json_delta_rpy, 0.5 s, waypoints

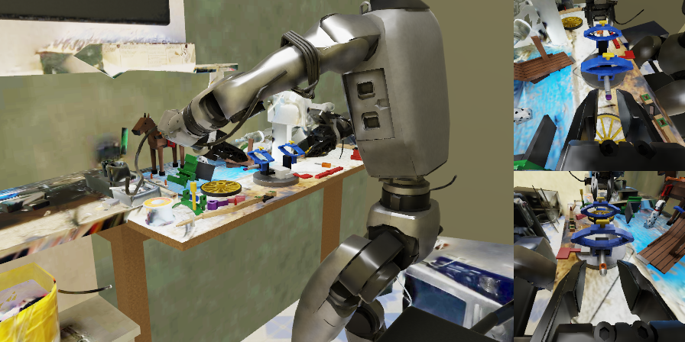R 208 -51 53, 14 94 -30, 99 -15 -1, 37. L 243 129 72, -20 -85 -49, -97 23 0, 21. Camera -363 749 302, 64 -71 -29, -74 -67 0

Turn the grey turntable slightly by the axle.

{"right": {"position": {"x": 0.0, "y": -20.3, "z": -0.3}, "rotation": {"roll": 0.0, "pitch": 0.3, "yaw": -4.2}}, "left": {"position": {"x": -1.6, "y": -0.7, "z": 2.7}, "rotation": {"roll": 6.5, "pitch": -1.3, "yaw": 1.3}, "grip": 0.27}}
